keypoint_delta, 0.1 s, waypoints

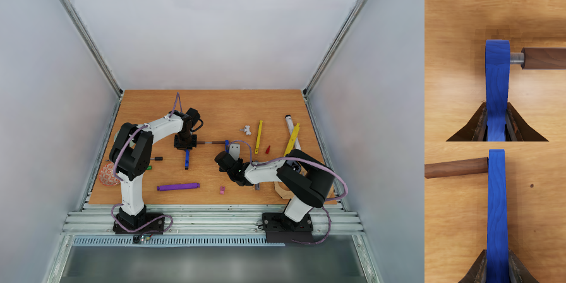R 75 834 392, -10 70 70, 99 14 1, 14. L -122 823 439, 0 100 1, 100 0 1, 14. Camera 858, 0 86 51, 100 0 0

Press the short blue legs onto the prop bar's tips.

R499500499514501500488498500 L503503500484500499511500499
